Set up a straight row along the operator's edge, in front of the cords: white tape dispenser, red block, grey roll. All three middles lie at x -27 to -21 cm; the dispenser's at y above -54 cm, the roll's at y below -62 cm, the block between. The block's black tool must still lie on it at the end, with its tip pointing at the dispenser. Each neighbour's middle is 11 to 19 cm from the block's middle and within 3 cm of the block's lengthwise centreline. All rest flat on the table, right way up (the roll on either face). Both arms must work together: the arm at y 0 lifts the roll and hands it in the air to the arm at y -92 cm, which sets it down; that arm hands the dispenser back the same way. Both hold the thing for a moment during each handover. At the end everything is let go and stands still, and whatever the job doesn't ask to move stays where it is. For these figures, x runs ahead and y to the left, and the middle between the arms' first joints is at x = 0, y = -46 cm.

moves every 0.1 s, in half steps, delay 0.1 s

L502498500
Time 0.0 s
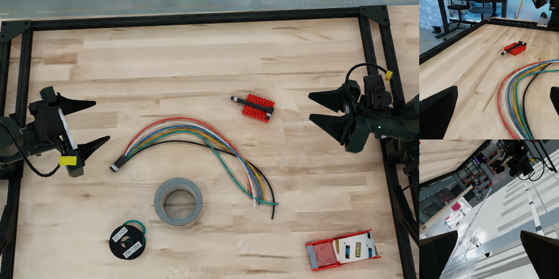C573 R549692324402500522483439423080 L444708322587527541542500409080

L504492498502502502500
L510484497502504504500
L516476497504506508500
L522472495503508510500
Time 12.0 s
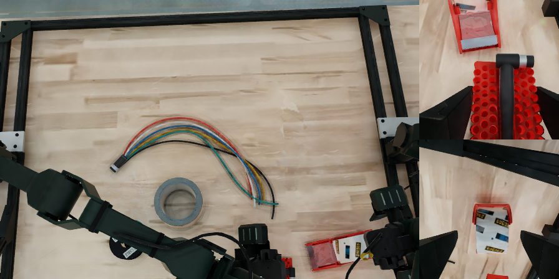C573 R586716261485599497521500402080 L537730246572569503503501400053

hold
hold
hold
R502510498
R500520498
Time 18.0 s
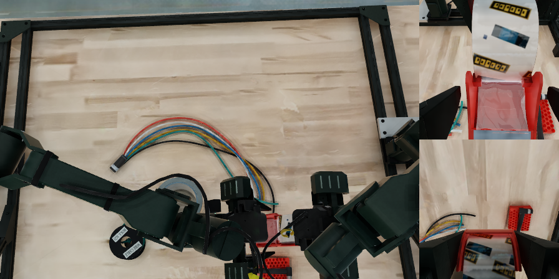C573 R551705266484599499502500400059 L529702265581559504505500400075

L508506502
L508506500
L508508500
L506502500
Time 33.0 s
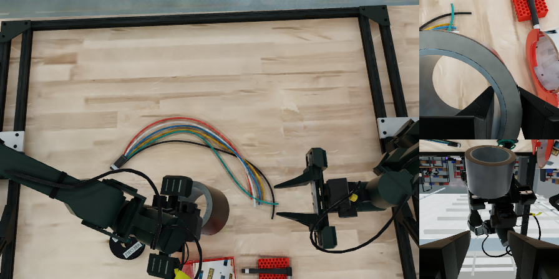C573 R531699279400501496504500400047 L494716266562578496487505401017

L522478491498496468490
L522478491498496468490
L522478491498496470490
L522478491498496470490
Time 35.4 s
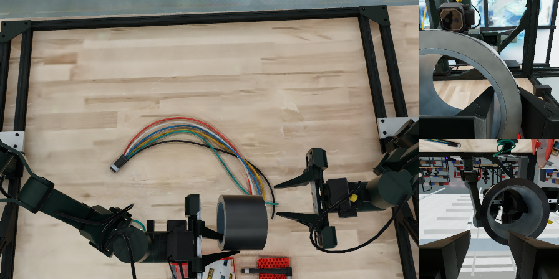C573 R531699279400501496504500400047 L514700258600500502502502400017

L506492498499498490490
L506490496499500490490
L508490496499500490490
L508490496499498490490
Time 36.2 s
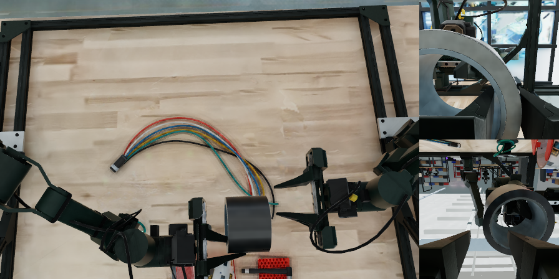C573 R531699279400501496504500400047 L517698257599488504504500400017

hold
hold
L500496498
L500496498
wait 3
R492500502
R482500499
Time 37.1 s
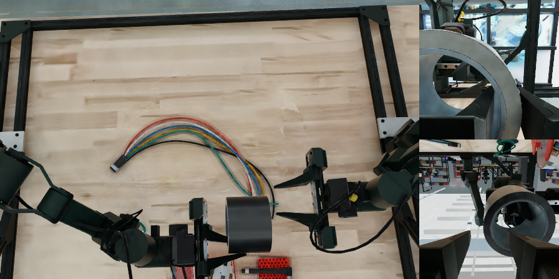C573 R531699279400501496504500400047 L517698257599487503503501400017

R476498499
R474498497
R474500499
R474500499
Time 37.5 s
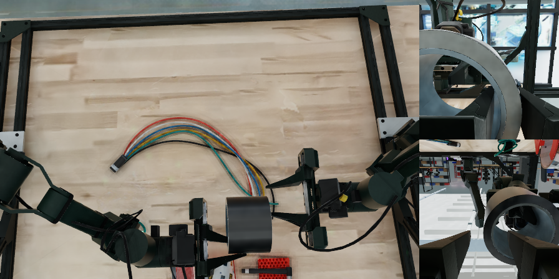C573 R526699278400501496504500400047 L517698257599487503503501400017

R474498499500500502494
R478498499500500502494
R484498499
R488498499
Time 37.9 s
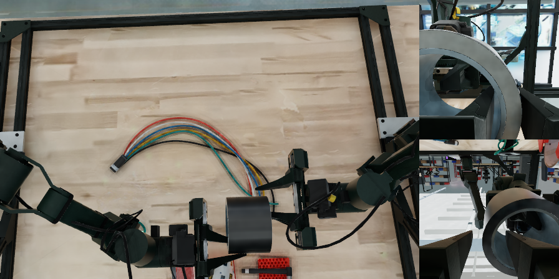C573 R522699278400500496504500400041 L517698257599487503503501400017

R488500499
R488500499
R490500499
R490498499
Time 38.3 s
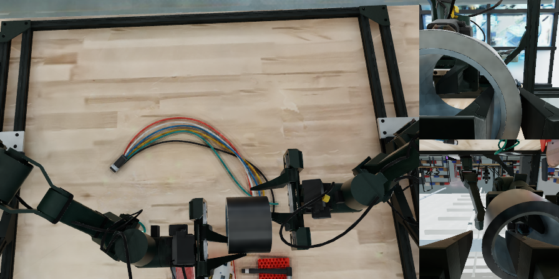C573 R520699278400501496504500400041 L517698257599487503503501400017

R490498499
R492500500
R496502500500500500460
R500500498500500500460
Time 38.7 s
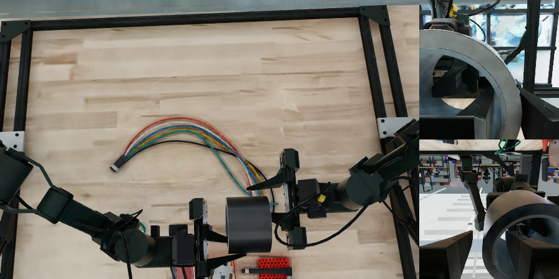C573 R518699278400501496504500400035 L517698257599487503503501400017

R500498500500500500472
R500500500500500500483
R500500500500500500483
R500500500500500500483
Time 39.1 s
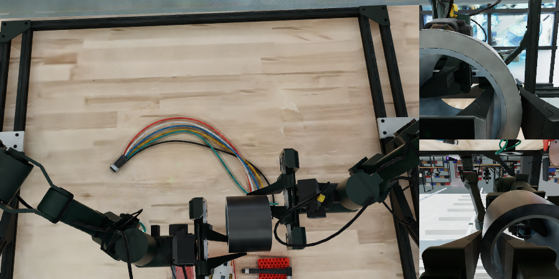C573 R518699278400501497503499400017 L517698257599487504504501400017

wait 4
L500500500500500500522
L500500500500500500522
R500500500500500500484 L500500500500500500518
R500496500500500500485 L502502504
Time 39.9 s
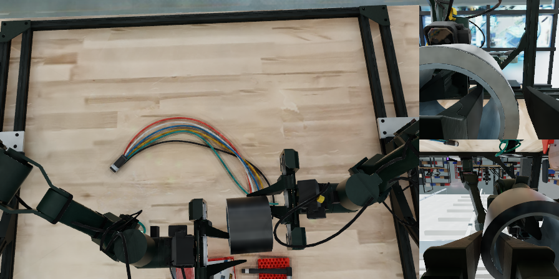C573 R518699278400501497503500400015 L517697256599486503503501400037

R500496498500500500485
hold
hold
R510500501 L490504499
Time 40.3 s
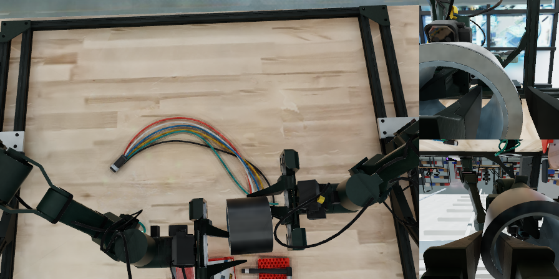C573 R518699278400501496504500400015 L517697256599486503503501400037

R522500501 L482504499
R528502501 L476506499
R528502499 L474502501
R528504497500498494490 L472502501500500504500
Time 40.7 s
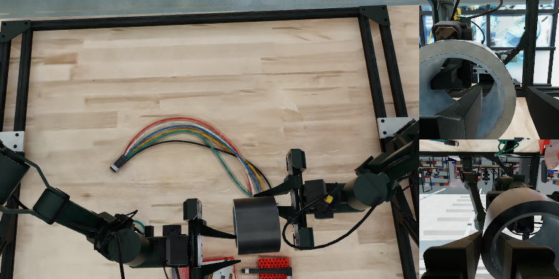C573 R522699278400501496504501400015 L514698256599486503503501400037

R528506495503498488490 L472502501500500506500
R528512493503498482490 L474500501499502510500
R526516491503498478490 L474496501501502510500
R525514489503496476490 L474494499501502514500
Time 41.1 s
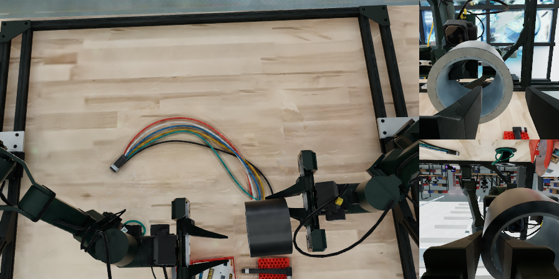C573 R528700277401510495506502400015 L508697256600491502503501400037

R525516489505496476490 L474494499501502516500
R523516487505496474490 L474492499501502518500
R523516487503498474490 L474492499501502518500
R523514489503498474490 L474492501501502518500
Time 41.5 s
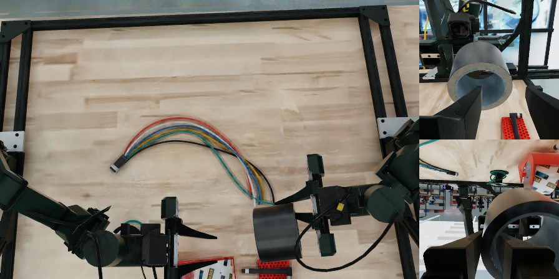C573 R533704275404527493508504400015 L503696256600502501501502400037

R525516489503496474490 L476492501499502518500
R525516489505496474490 L476492499501502518500
R525516489505496474490 L476494499501502516500
R525514489503498476490 L486496499501502510500
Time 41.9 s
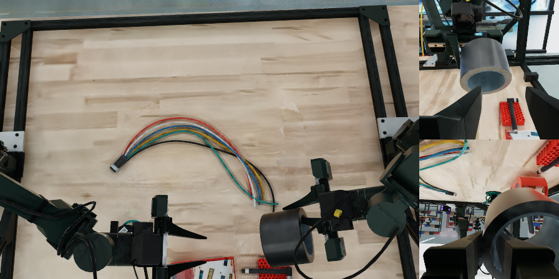C573 R538707273411545492511505401015 L498694256599514500499503400037

R525514489503498476490 L494498500
R525514487503496474490
R523516487505496474490
R525516489505496474490
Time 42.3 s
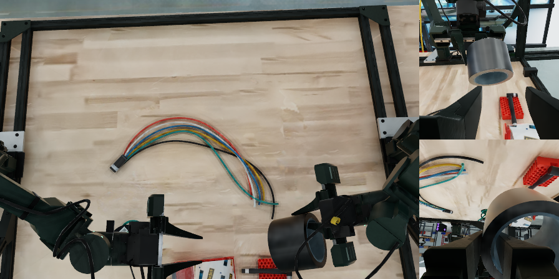C573 R542710270420560492514505401015 L497694256599517499499503400037

R525516489505496474490
R525516489503496474490
R525516489503496474490
R525516489505496474490
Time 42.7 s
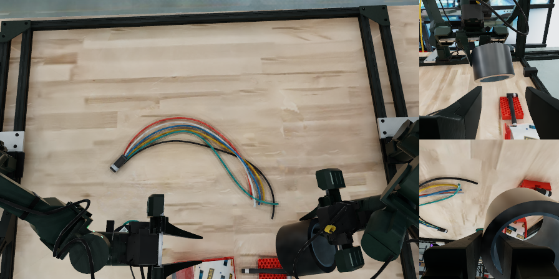C573 R547713268432573492517505402015 L497693256599517499499503400037

R525516489505496474490
R525514487505498474490
R527514487505498474490
R527516489505496474490
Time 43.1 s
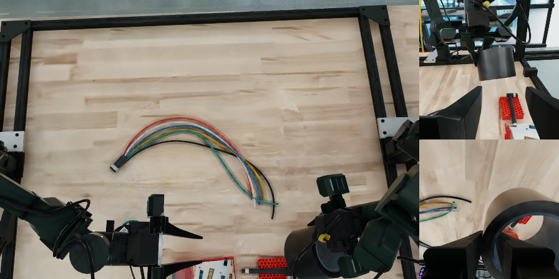C573 R552716266447584493520504402015 L497693256599517499499503400037

R527516489503496474490
R525514489503496474490
R525514489505496474490
R527516489505496474490
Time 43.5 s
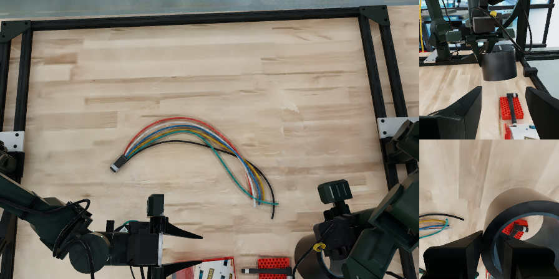C573 R557719263463593494523503403015 L497693256599517499499503400037

R526516491505496474490
R516510495503498484490
R514508495503498486490
R516510493503498482490
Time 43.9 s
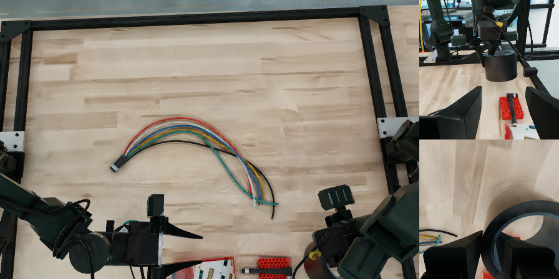C573 R561721262476597496525502403015 L497693256599517499499503400037

R516508493503498484490
R516508495503498486490
R514508497505498486490
R514508495503498484490
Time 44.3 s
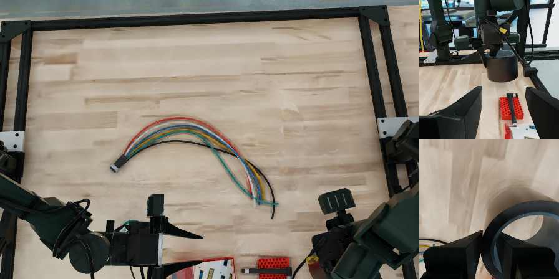C573 R565723260488599498526501403015 L497693256599517499499503400037

R512506497503498488490
R508506498502498492490
R508508498502498492490
R510510497500498492490
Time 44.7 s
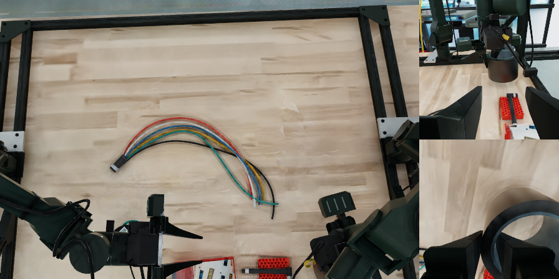C573 R566724259494600499526500404015 L497693256599517499499503400037

R508508498500498492490
R508508498502500494490
R504504498
R504506500502498496490
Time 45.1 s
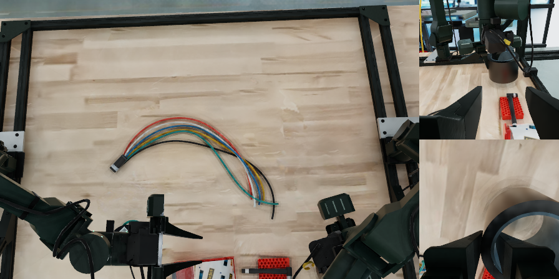C573 R568726259499600499527500404015 L497693256599517499499503400037

R502506500
R504508500
R504510500
R504510502500500496490
